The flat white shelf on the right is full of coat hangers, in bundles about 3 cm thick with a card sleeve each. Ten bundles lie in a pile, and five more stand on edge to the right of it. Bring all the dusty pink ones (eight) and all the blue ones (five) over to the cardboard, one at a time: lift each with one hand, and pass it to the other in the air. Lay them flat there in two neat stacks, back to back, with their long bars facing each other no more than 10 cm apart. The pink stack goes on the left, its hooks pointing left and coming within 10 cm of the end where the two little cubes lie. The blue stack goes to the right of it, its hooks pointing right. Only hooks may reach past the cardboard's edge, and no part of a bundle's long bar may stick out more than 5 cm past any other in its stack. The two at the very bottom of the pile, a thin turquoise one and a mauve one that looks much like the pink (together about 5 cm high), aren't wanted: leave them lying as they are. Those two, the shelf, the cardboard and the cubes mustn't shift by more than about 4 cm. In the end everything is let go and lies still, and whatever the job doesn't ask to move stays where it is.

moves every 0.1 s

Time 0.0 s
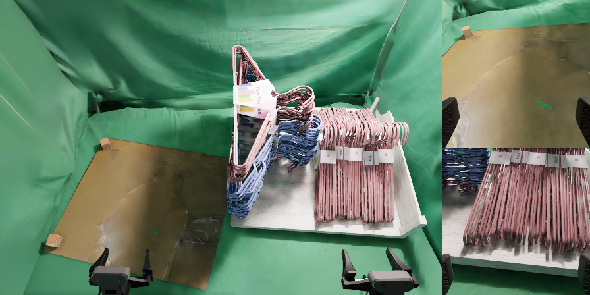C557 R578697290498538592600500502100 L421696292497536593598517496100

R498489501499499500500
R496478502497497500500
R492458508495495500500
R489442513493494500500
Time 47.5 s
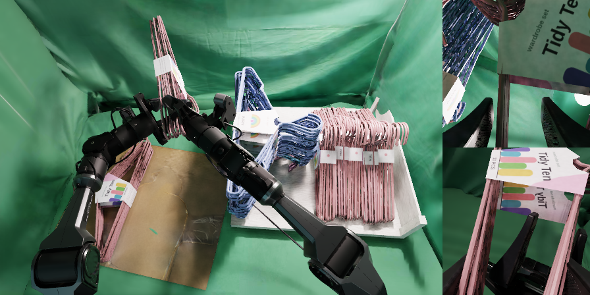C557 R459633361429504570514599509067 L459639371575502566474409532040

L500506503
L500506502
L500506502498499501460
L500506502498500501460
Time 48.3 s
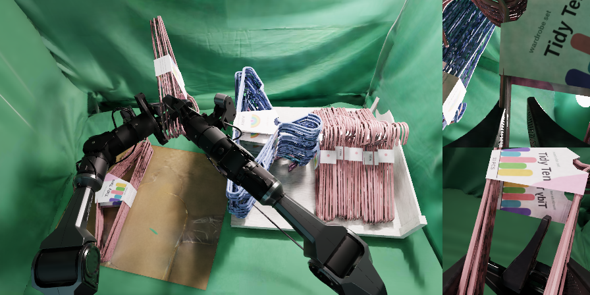C557 R459633361429504570514599508067 L459640372575503567475409532016

R500499500500499500534 L499501501
R500499500500499500534 L499498500501500500490
R508503497499500500528 L498489497504500503490
R517511496495501500507 L496476493509500507490
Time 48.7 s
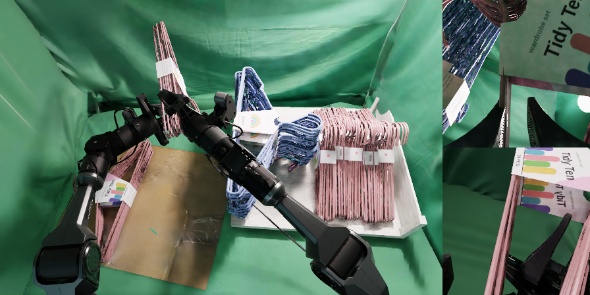C557 R460630359427502569514598512100 L459642372575506566475410536016

R521501494497503497500 L488470487513500514490
R522490493500505493500 L481468483515499520490
R524491495501508488500 L474477478514499524490
R526497495500510483500 L470489476512500526490
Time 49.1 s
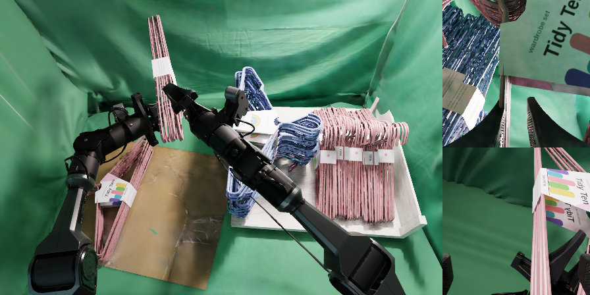C557 R465620354428498570515597519100 L455641370573514567490405531016

R523521500496512479500 L470497475509501525490
R517544504491512476500 L470501475508502523490
R509553509489510480500 L480495479508502516490
R508558511488509480500 L480497479507502516490
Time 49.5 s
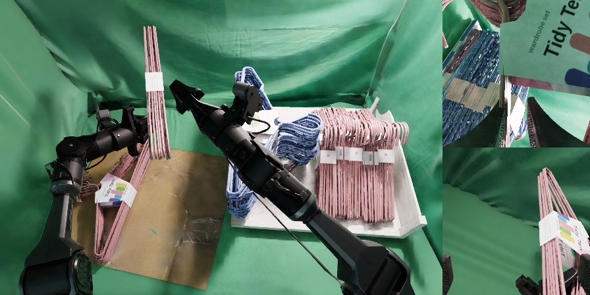C557 R473614350435504576532592523100 L443649365568533566517406530016

R509561510488509479500 L479499479507502516490
R508559510488508481500 L479496481507501515490
R510559509488509480500 L477499481507501516490
R511559508489509479500 L474501480506501517490
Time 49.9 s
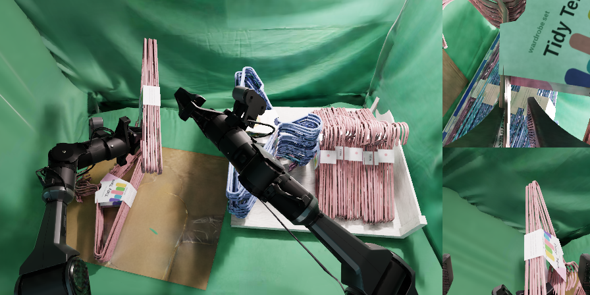C557 R477618350440513579546587520100 L436655360562545564534411530016

R510559508489509480500 L478499481506501515490
R512559508489509480500 L477501481506502515490
R514560508489509479500 L474502481506502516490
R513558507489508480500 L477499483506502515490
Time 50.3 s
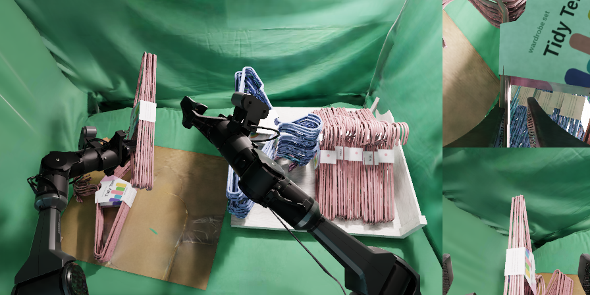C557 R481624349446522581559579518100 L428663354555556562550418529016

R514557507489509480500 L475500482506502516490
R516558506489509479500 L472501482506501517490
R515556506489509480500 L476499485506501515490
R517557505490509479500 L473499485506501516490
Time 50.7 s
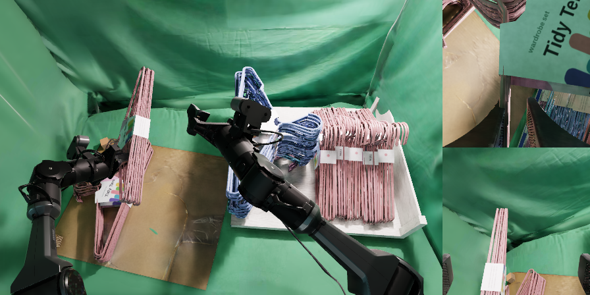C557 R485628348453530583570570515100 L419669349547565559564428529016

R518557504490509479500 L470500486506501518490
R517554505490509480500 L473497488507500516490
R518554504490510480500 L470498489507499517490
R520555504490510479500 L467500489507499518490
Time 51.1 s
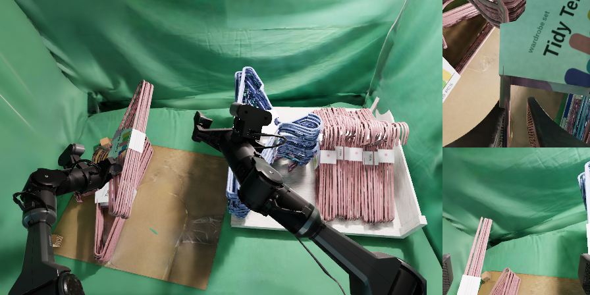C557 R489633348461536585580559512100 L411675344537573557576441526016

R518554503490510480500 L471497491506499516490
R520554503490510479500 L469499490506499517490
R521554502490510478500 L466501489505498518490
R520552502491510480500 L471498491506498516490
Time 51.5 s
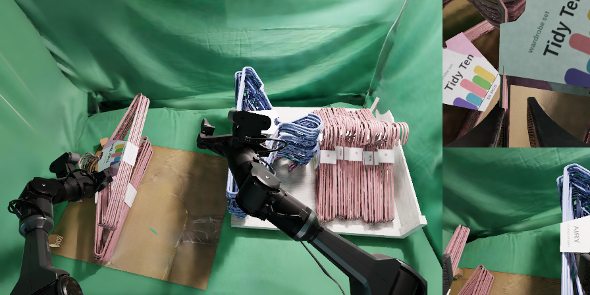C557 R493638347471542586588546508100 L401681339525579556586455524016

R521552502491511480500 L470500491505499517490
R522553501491511479500 L468503489505499519490
R521550501491510481500 L473499492505498517490
R521552501491511480500 L474502491504499517490
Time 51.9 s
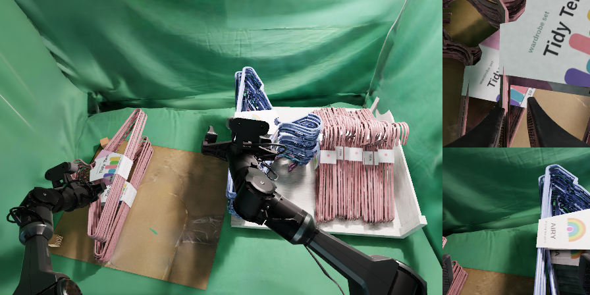C557 R497642347480546587594533504100 L393688334513583554593471523016

R521551501491511480500 L476503492504499516490
R521550500491511481500 L478503493504499516490
R518547501491510484500 L484496497505498512490
R516547501491509485500 L488495499506498510490
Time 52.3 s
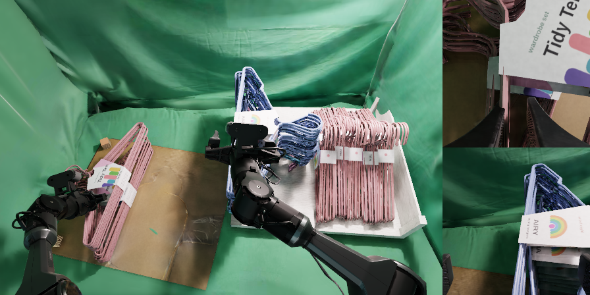C557 R501645346488548587597523501100 L389694331503586551597484520016

R515546501491509486500 L491494501506499509490
R515547501491509486500 L492495501506499509490
R515546501491509486500 L493494501506499508490
R514545501492509487500 L494493502506499507490
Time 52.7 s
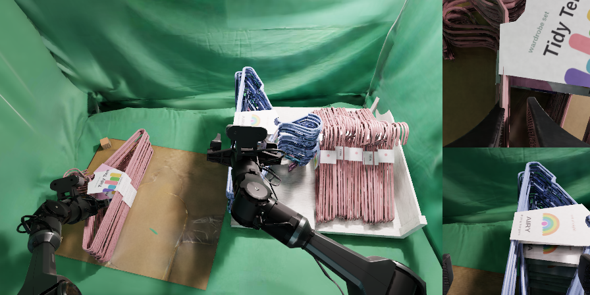C557 R502647346492549587598517500100 L388698329499586551598491518016

R514544501492509487500 L495491504506499507490
R513545501492509487500 L495490504506499507490
R513544501491510488500 L495491504506499507490
R513544501491509488500 L495490504507499506490
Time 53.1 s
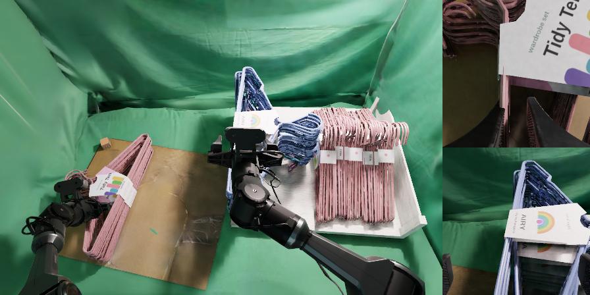C557 R503649346495549587599513499100 L388701328496587550599496515016

R513542501491509489500 L495487505507498504490
R512540501492508490500 L495484506507497503490
R511539501492508491500 L496482507508496502490
R511539501492508491500 L496482507508496502490
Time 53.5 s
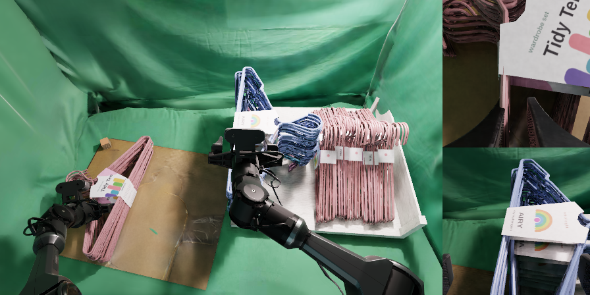C557 R504650346496549587599512498100 L388701328495586550599498514016

R511538501492508492500 L496482507507496502490
R511538501492508492500 L497485507506497501490
R510532501493508493500 L498490505504497500490
R509521500495506496500 L498494504503499500490
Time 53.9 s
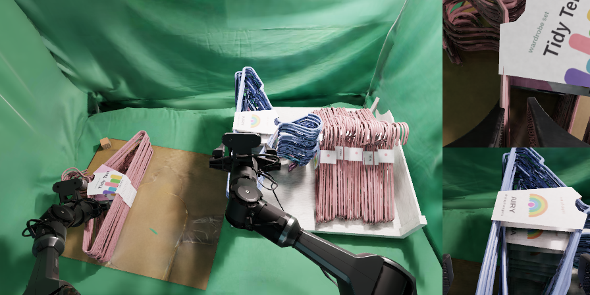C557 R505657346503554584600505494100 L387699329493584554599498516016

R506510499498504498500 L498495503
R503503499 L499497502
L498498501
hold
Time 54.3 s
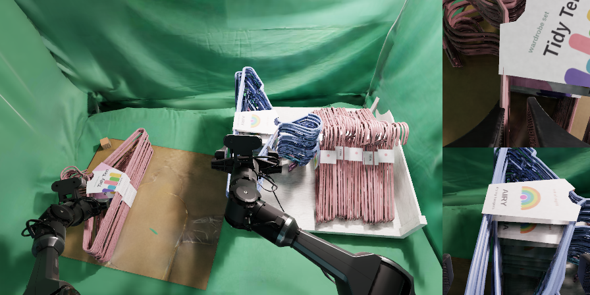C557 R506659345505555583600504491100 L387698329493583555599497517016

hold
hold
hold
hold
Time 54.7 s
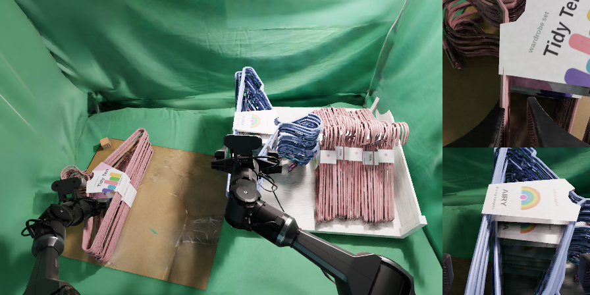C557 R506659345505555583599504491100 L387697330493583555599498516016

R497510498500501500500 L500510499
R495521497 L500519499499499500490
R495528499500503501500 L500526498
R496531502 L501532497
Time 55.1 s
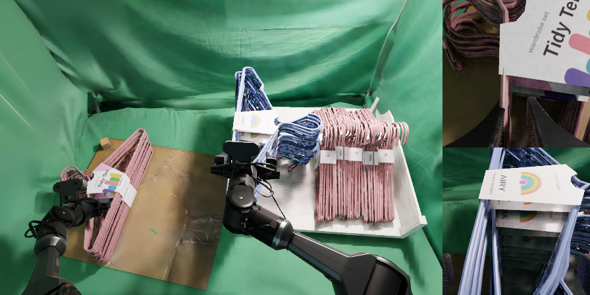C557 R506665344508556583599503488100 L386701330491582556599499517016

R498524504 L502529496
R498517504 L502523497
R497508503 L502515497
R497503503 L502511497
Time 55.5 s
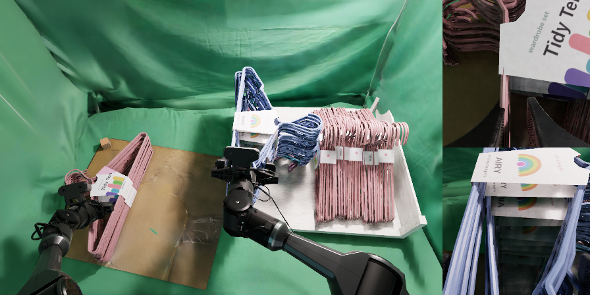C557 R506670345509555583599504486100 L386705330491582556599499517016

R497502502 L503509496
R498502502 L503509495497500498490
R498502502500499500460 L503509495497500498526
R498502502500499500460 L504509495497500498526
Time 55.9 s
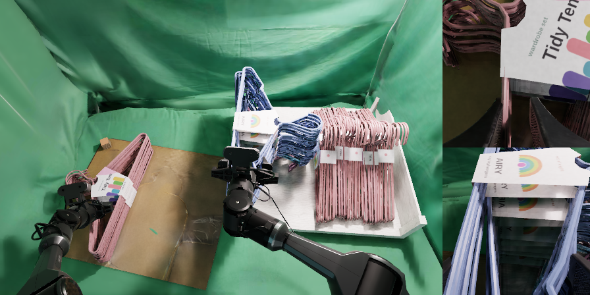C557 R506670345509555583599504487081 L386705331491582557598499518029

R498502501500499500460 L504509495497501499520
R499502501500500500460 L505509495497502499500
R498502501500500500460 L505509495497502499500
R498502501500500500460 L505508495497502499500
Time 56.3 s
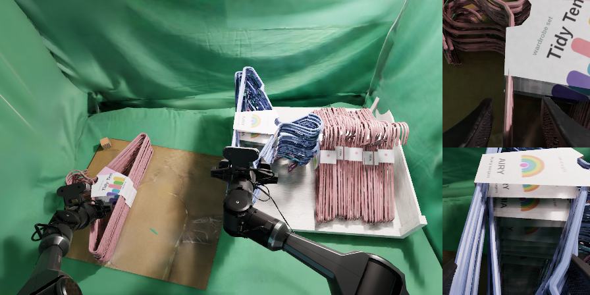C557 R506670345509555583599504487077 L386706330490582557598498519040

R499502501 L504507496497502499500
R499502501 L503505497
R499502501 L502504498
R499502501 L503498495
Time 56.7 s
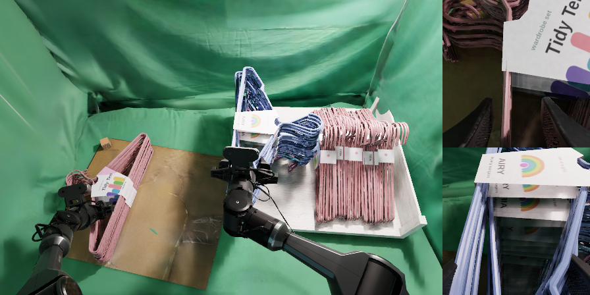C557 R506670345509555583599504487077 L386707330491583556598498518040

L504492493
R499491501501499501490 L503479490
R499480501502499501490 L502467489
R500466501504499500490 L502454497502494497500
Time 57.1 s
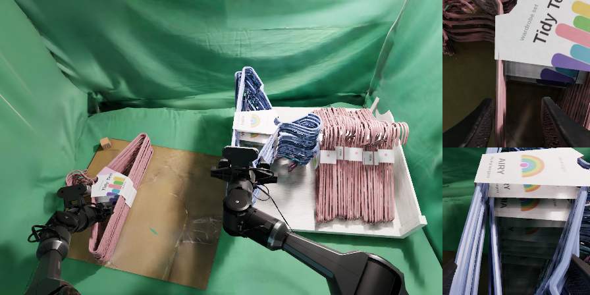C557 R505670345509555583599504487077 L388703327493584554599498516040

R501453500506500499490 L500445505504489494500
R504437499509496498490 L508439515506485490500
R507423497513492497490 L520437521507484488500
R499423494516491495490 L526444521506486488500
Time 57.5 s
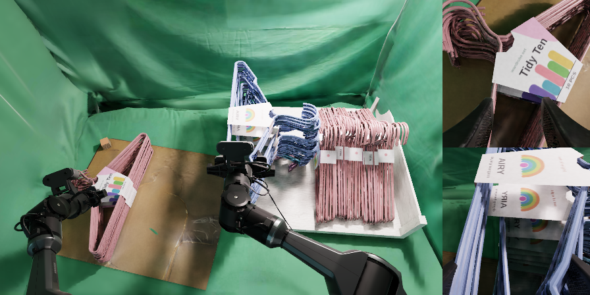C557 R503664346507554584600499493077 L392684331494582556594487530040

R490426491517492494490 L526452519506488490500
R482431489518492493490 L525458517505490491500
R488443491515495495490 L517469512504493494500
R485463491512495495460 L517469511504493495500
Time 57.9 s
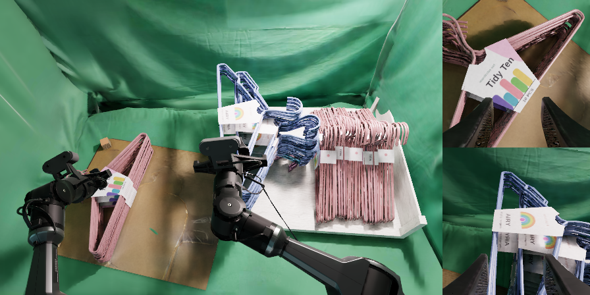C557 R496647344500539592600493503036 L400673336496581559589477539040

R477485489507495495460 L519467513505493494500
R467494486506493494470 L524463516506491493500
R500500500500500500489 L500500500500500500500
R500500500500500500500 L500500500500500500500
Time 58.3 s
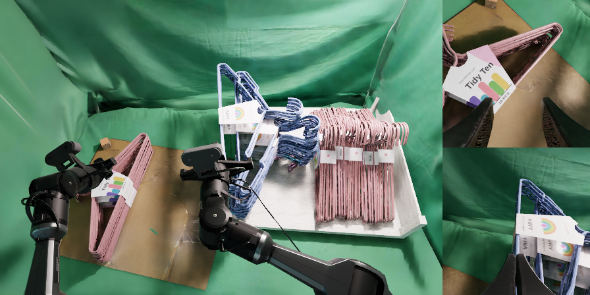C557 R488648343497536593599487508000 L404668339496580560587473542040

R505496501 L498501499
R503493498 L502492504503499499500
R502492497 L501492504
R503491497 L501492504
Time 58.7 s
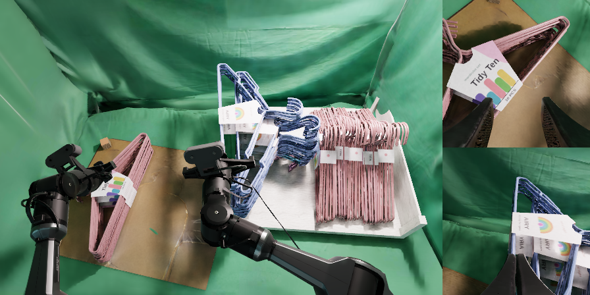C557 R489649344498536593599486508000 L404669338496581559587474542040

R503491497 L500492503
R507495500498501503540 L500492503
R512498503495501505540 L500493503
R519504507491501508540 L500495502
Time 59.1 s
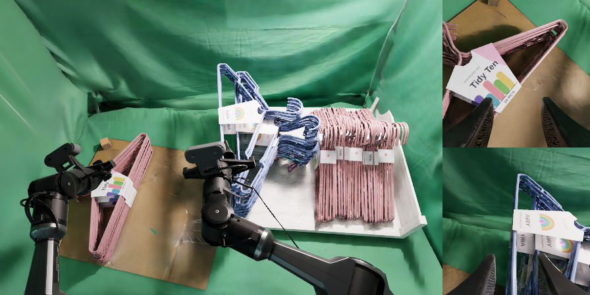C557 R489649344497537593599488508032 L404668339496580560587473542040

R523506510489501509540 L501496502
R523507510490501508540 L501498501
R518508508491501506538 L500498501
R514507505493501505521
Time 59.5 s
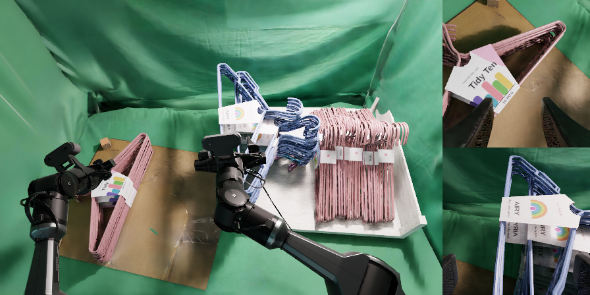C557 R495653347495547588600497507092 L404667339496580560587473542040

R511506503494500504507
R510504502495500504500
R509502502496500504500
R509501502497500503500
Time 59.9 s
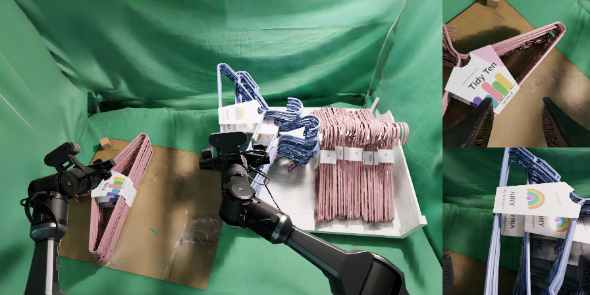C557 R497657348494552585600502506099 L404667339496580560587473542040

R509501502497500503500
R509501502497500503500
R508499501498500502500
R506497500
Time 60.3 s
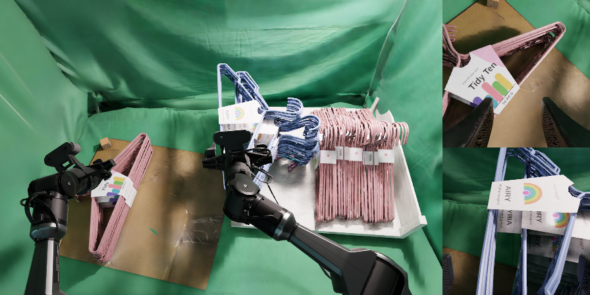C557 R499658349493555584600504506099 L404667339496580561587473542040

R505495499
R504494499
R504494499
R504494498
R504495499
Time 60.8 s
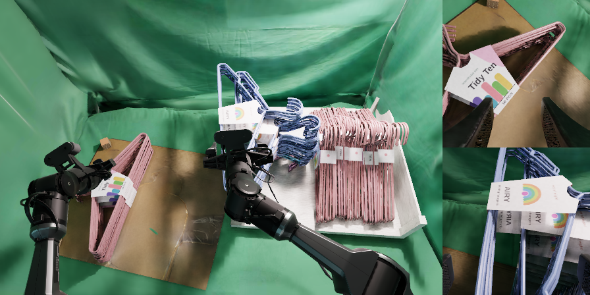C557 R499658349493555583600504506099 L404667339496579561587472542040

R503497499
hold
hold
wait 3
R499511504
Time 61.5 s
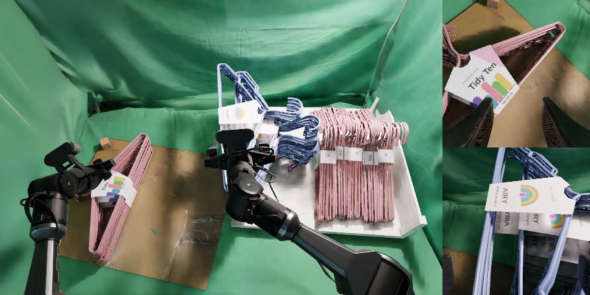C557 R500657349492555583600504506099 L404667339496579561587472542040

R498521506
R498522507499500500500
R498521508
R498520507
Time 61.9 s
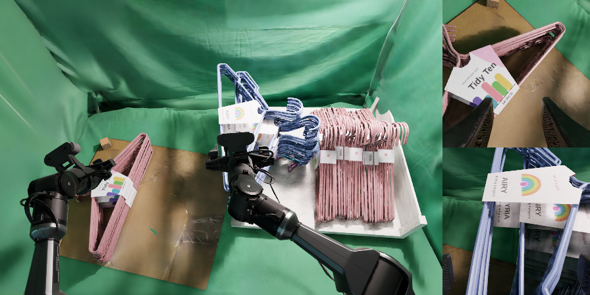C557 R500662350492556583600506506099 L404667339496579561587472542040

R498520507
R498518506
R498515506
R498512505
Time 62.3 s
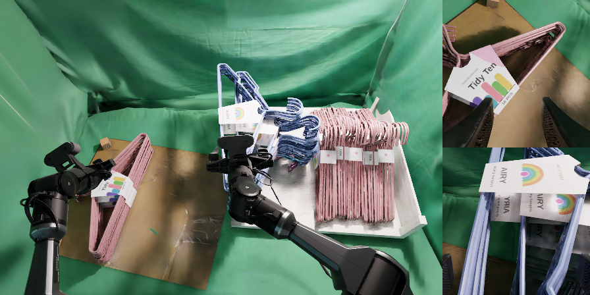C557 R500667351491556583600506506099 L404667339496579561587472542040

R499512504
R499513504
R499514505
R499512505
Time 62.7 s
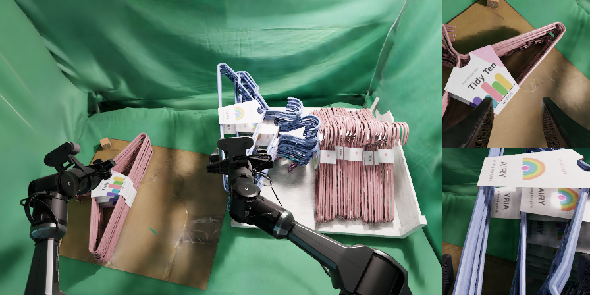C557 R500669352491556583600506506099 L404667339496579561587472542040

R499509504
R500506503
R499505502
R500505502
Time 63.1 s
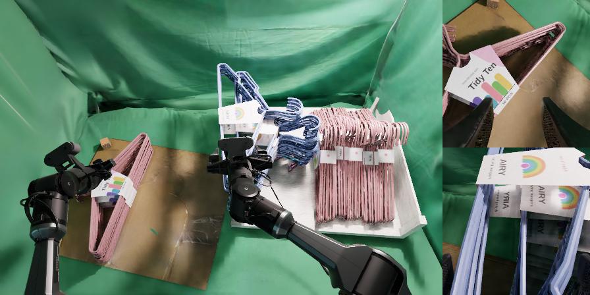C557 R499670352491556583600506506099 L404667339496579561587472542040

R500505502500501498460
R500505502500501498460
R500504501500501498460
R499504501500500499460
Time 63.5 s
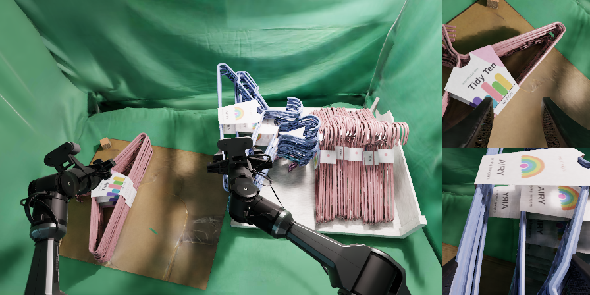C557 R500670352492555583600505506078 L404667339496579561587472542040

R499503501500500499460
R500503500499500499460
R500503500
R500503500
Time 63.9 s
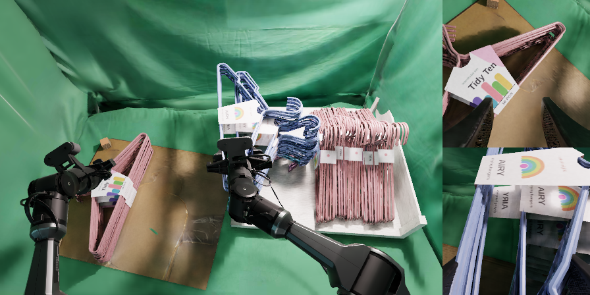C557 R499670353492555583600505506078 L404667339496579561587472542040

R500503500
R500503500
R500502500
R500502500
R500502500
R500502500
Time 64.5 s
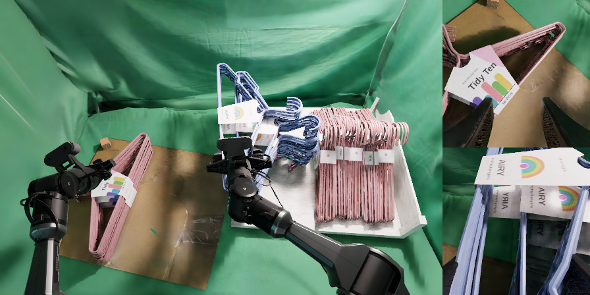C557 R499670353493555583600504506078 L404667339496579561587472542040

R500502500
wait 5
R500490500501500501490
R501480500503500502490
R501466499504500501490
R502452499506501501490
